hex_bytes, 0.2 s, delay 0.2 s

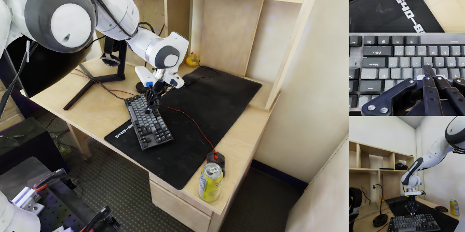R -122 566 703, -42 89 -18, -37 1 93, 0. Camera 629, 0 64 76, 100 0 0

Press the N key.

8898A088E800800800FFE
